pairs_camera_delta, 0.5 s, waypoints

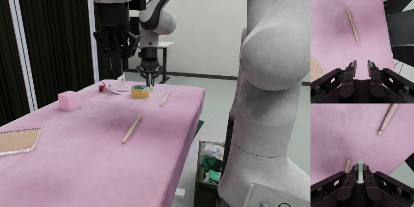R -23 -93 1018, 3 100 1, 99 -3 14, 9. L -99 -107 603, 1 86 51, 88 24 -42, 26. Camera 399, 1 -94 -35

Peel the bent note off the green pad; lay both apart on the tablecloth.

R: position x=-13 y=+6 z=-64 rotation rx=-0.2 ry=+5.4 rz=+1.6 grip=-9 | L: position x=-12 y=-1 z=+44 rotation rx=+6.7 ry=+4.6 rz=+2.3 grip=+1
